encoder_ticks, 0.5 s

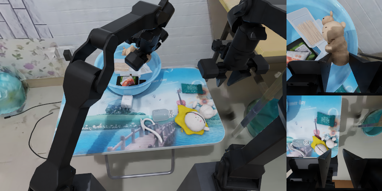R joints -9 90 75 -76 0 -11, 264 -274 143, -1 0 -100, 2 -100 0, 30. L joints -36 137 127 -62 -19 -81, 467 -40 102, 43 9 -90, 68 -68 26, 34. Camera -97 9 578, 61 -4 -79, -8 -100 -1
1940,3067,2902,1185,2046,1926,30,1641,3605,3498,1339,1832,1130,34

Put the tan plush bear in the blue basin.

1940,3067,2902,1185,2045,1926,30,1640,3602,3493,1344,1831,1130,30
